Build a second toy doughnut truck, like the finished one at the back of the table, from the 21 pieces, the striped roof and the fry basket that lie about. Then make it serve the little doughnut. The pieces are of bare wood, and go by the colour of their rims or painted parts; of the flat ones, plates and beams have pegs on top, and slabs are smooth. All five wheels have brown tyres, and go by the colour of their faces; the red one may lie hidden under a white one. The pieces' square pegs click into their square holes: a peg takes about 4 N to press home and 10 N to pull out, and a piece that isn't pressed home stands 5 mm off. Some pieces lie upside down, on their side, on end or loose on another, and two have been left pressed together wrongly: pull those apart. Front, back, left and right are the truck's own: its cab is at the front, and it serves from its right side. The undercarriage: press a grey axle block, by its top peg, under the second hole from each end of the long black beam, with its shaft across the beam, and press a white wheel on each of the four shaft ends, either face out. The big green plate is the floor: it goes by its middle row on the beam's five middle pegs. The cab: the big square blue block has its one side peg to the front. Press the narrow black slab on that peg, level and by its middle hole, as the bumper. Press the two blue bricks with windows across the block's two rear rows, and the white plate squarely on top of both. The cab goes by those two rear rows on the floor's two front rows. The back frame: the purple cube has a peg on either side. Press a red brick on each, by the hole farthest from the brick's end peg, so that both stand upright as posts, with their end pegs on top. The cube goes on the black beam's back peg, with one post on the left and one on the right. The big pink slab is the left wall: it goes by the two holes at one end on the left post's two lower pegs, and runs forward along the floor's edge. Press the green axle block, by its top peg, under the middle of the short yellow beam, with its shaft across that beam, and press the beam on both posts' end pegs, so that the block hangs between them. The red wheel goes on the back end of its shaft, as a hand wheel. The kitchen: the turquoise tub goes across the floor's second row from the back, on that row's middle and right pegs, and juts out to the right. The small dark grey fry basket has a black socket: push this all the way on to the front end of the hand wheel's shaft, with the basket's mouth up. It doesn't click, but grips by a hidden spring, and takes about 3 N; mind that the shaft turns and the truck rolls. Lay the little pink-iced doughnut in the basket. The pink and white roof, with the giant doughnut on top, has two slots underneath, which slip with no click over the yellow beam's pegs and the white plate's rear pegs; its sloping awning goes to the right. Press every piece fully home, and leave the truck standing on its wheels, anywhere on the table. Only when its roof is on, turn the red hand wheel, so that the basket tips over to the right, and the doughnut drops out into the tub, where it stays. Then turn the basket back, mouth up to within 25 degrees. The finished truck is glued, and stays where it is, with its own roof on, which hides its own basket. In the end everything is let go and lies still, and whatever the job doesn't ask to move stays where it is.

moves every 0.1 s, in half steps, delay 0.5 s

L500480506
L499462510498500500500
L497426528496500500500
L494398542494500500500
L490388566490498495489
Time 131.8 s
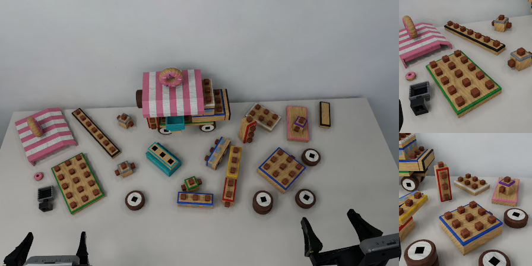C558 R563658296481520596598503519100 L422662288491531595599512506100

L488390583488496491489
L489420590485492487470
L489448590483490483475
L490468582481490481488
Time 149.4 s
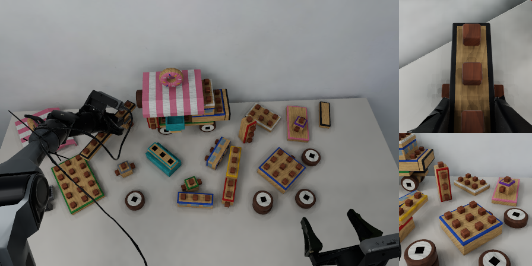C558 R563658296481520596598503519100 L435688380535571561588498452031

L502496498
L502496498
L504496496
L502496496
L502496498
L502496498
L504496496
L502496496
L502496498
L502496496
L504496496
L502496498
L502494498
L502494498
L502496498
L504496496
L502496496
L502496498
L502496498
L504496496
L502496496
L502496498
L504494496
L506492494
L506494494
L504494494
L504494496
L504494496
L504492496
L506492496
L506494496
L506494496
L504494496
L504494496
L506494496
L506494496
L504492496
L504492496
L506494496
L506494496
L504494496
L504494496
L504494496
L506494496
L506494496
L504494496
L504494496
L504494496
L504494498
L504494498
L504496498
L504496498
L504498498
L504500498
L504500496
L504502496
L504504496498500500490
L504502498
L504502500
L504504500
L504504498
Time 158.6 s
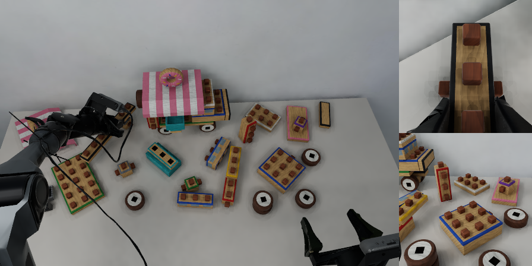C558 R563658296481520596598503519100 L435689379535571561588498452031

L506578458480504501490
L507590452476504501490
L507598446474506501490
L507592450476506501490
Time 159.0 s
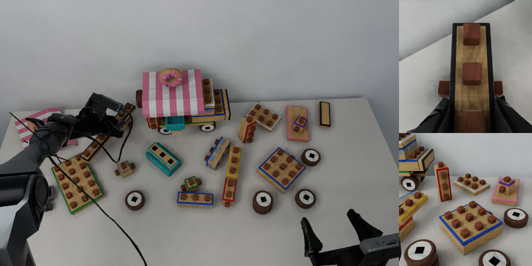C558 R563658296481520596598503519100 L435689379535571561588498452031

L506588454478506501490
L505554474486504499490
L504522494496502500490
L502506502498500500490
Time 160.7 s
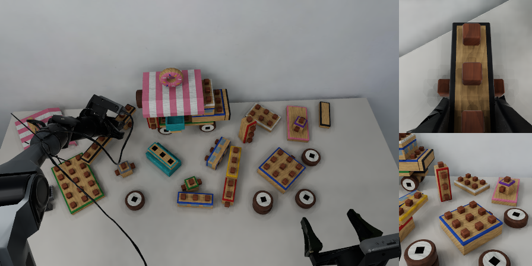C558 R563658296481520596598503519100 L435691379534571561588499452031

R497458510 L502474498
R495418526 L502448494502502502490
R494388538498500500500 L504422492506502502490
R493376560500500498493 L505386480512504505490
R490376574502502496493 L508364468518504505490
R494426570496502494472 L508374456518506507490
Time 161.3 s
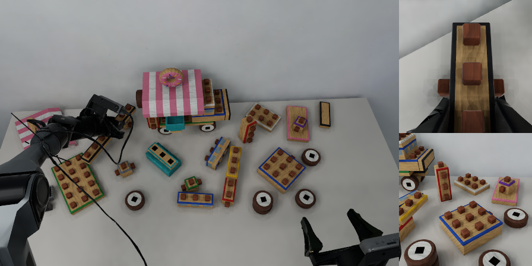C558 R563657296481521596598503519100 L435690379535571561588498452031

R497464562490502491476 L507394452516506507490
R499494554485502489488 L507410452512506507490
R502500536490502491500 L504442464508504504490
R498486530502500496488 L506442462508504504490
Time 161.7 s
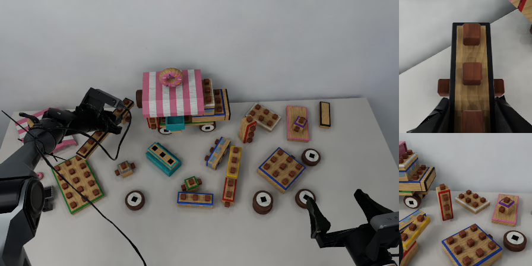C558 R562637306481524595598503519087 L435673376534568565587504451031

R492474530510498499489 L506438456510502505490
R488460537518496499494 L507426448512504505490
R491464528516498499500 L506442460510502505490
R483444523528494501500 L521432451510504499490
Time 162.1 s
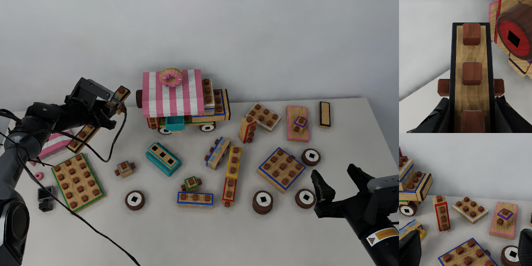C558 R561635313482530594598500519070 L437660371534564569585510449031

R475422523538490506500 L533418440510504493490
R465424526538486506487 L549416439507506482490
R459438526532482504487 L561420445503506474490
R457452524526480501494 L565434453498506470490
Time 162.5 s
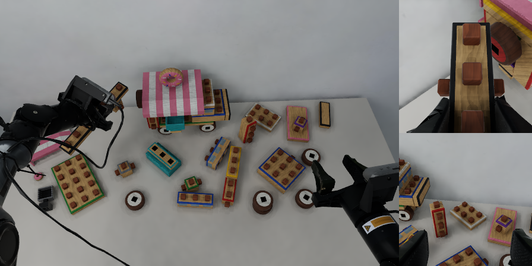C558 R560632317482525595598499519059 L438650365534560572584514448031

R449488523512476499500 L564446459494504468490
R439520525498472494500 L562450465492504468490
R436544527490472491500 L564450467492504468490
R435552521486472493500 L566446467492506466490
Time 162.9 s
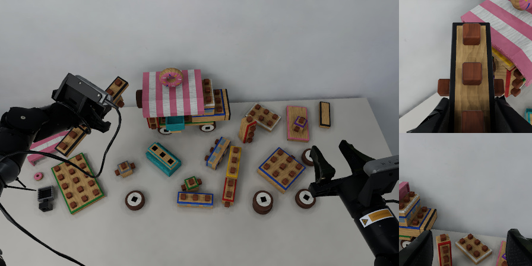C558 R555624321475508597597497525047 L445637357541554573583510446031

R431550514486468495500 L566440465494508464490
R433544508488470497500 L560440469494508468490
R428542498488466499500 L562436465492508466490
R426542492488466501500 L566434459490510465490
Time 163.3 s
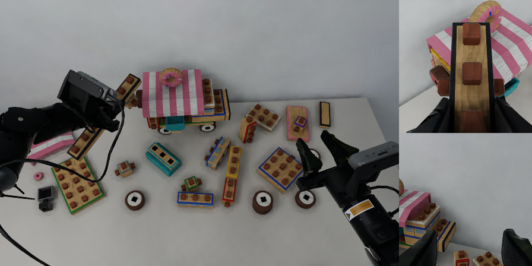C558 R547627324464510593593495537046 L454632353550551570583495444031

R434532490490470503500 L558440461492510470490
R437532483488468503500 L556438457490510469490
R437536479486466503500 L559434453490512467490
R443532477486470503500 L552440457490512469490
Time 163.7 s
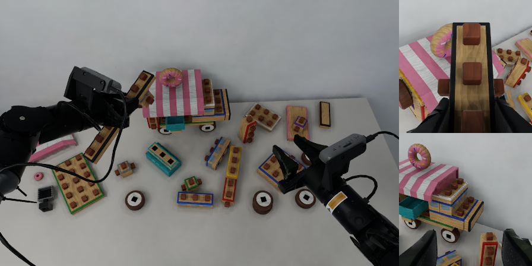C558 R537638326449520584585497553046 L464624348562544565578476442031

R443534471486470503500 L553436451490514469490
R444534467484468505500 L553434447488514469490
R450530469484472505500 L549438449487514473490
R454530465482472505500 L549436445487516473490
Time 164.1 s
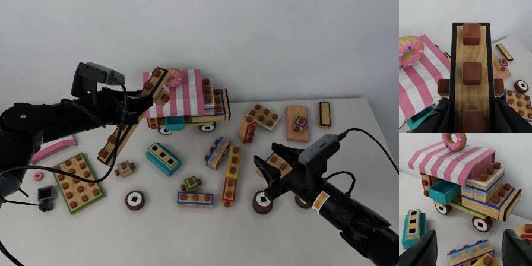C558 R528644324437525574576502564046 L472618343571538559571462440031

R456532464482472505500 L549434441486516471490
R462528466484474505500 L543438442487516473490
R463522474488480503500 L543436438485518473490
R467516484490484503500 L544434432483520473490
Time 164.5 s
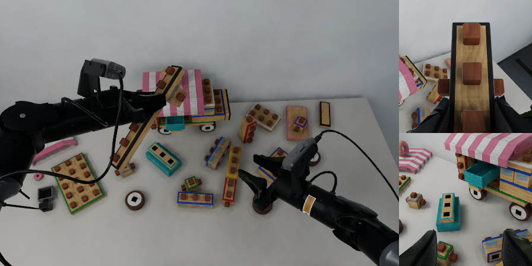C558 R520651318425531558564511576046 L482609336581530550558446439031

R472512491494488502500 L537442438485518475490
R476506499496492502500 L539456438481518475490
R478502503 L541468440475520475490
R484500503 L538508458469516480490
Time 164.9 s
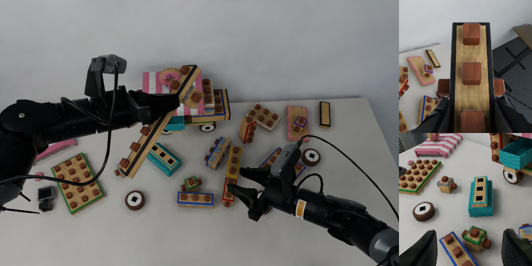C558 R515656313419535547555519581046 L488602330588523542546435440031

R492498506 L531546476465512488490
R496496506 L521558491468506494490
R496496504 L514572503472502499490
R496496504 L510582509474498501490
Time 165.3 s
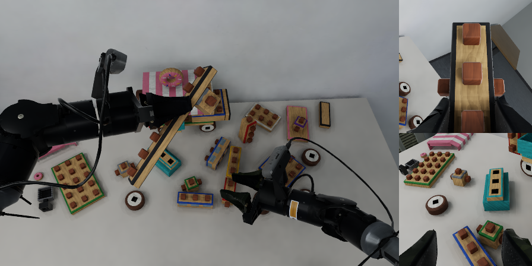C558 R511658312417536542551522583046 L495595321594515532532424444031

R496496504 L509588513474496503490
R498496504 L505562512484496503490
R498496504 L503564512486496505490
R498496504 L504572508484496505490
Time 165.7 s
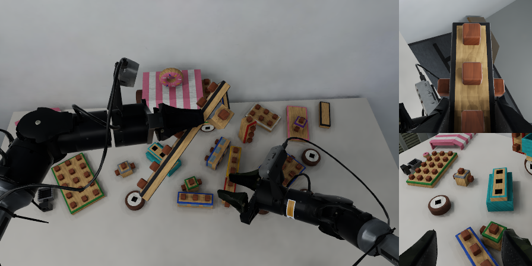C558 R511658312416536541551522583046 L499603318596516525526414456031

R498496504 L504588506480496507490
R498496504 L502566504484496505490
R498498504 L500566502486496505490
L500572498484496507490
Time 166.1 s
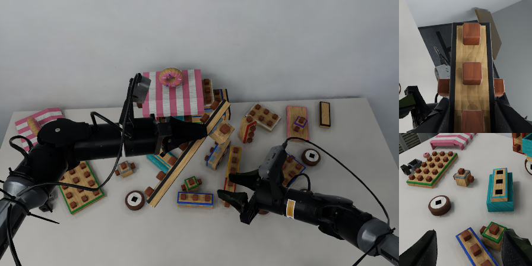C558 R511658312416536541551522583046 L500616320595521524528410467031

L502588494481496509490
L500568496486496507490
L498568492486496507490
L499568490486496507490
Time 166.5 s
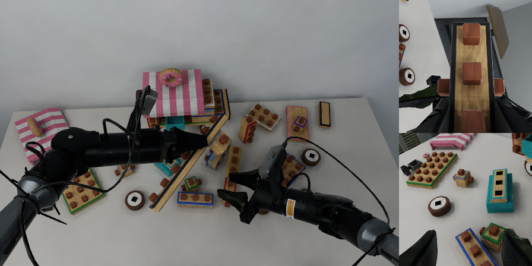C558 R511658313416536541550522583046 L500626321594526524532408475031

L499572486484496507490
L499558488488498505490
L499548488490498505490
L499542488490498505490
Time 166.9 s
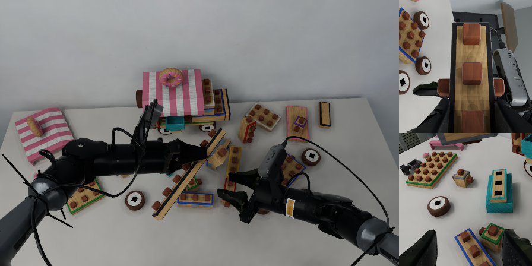C558 R511658313416536541551522584046 L500638320592532523536408484031

L499538488490498505490
L497536488492500504490
L497530490494500504490
L498522492
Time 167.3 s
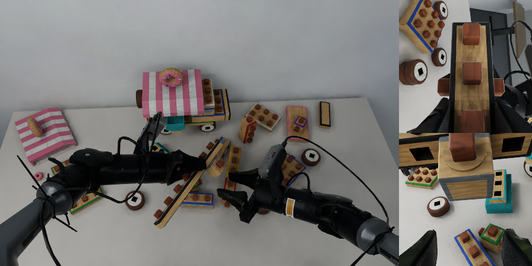C558 R511658313416536541551522583046 L499647318590537522539409491031

L498520492496500502490
L499522490494500502490
L499524488494500502490
L499524488494500504490
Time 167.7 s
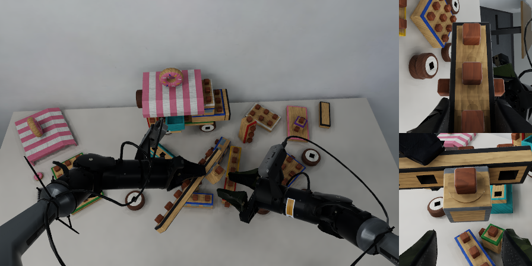C558 R510658313416535541550522584046 L499652317589540521542409495031

L500518492
L500512494
L500510494
L500508492
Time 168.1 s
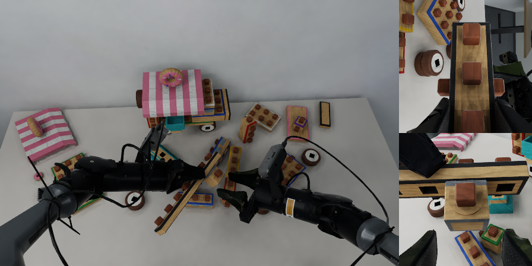C558 R510658313416535541550522584046 L498655316589541520543410497031

L500508492
L498508492
L498508494
L498506494
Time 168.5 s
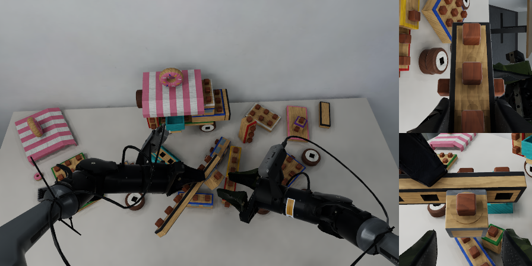C558 R510658313416535541550522584046 L498656316589542520543410498031

L498506494
L498506494
L498506494
L498506494
L500506494
L500504496
L500502496
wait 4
R494500502
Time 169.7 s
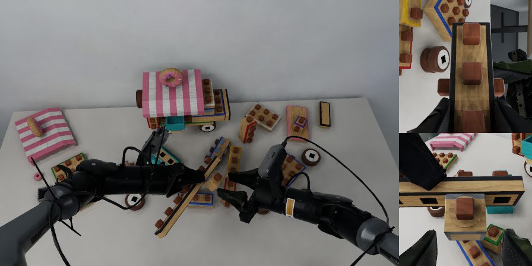C558 R510658313416535541550522584046 L498657315588543519544410498031

R490500503500500502500
R479502509500502502500
R475506511500504502500
R481504511
R489510513
R491512514
R489514511
R493510510
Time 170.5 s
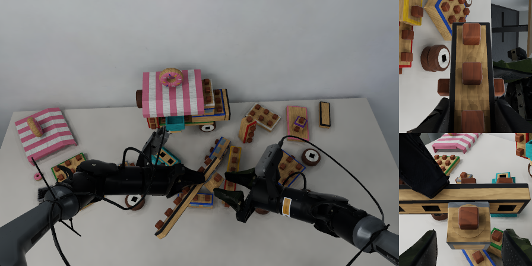C558 R507657313415533541549523584046 L498657315588543519544410498031

R495510510
R493510512
R495512510
R496510508
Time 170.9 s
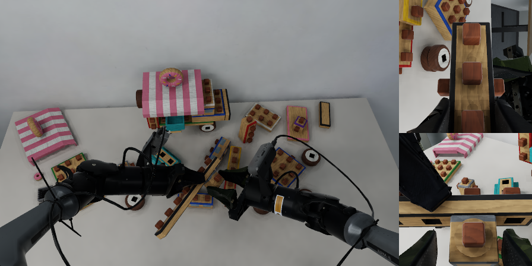C558 R504658314415533541550523584046 L498657315588543519544410499031

R498510506
R500508506
R502508506
R504506504500502498460
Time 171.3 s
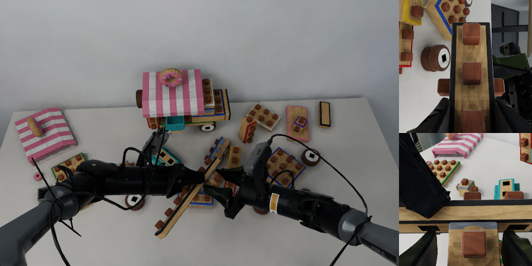C558 R502659315415533541550523584046 L498657315588543519544410499031

R504506504500502498460
R504504504500502498461
R502502500500500500470
R502502500500500500470
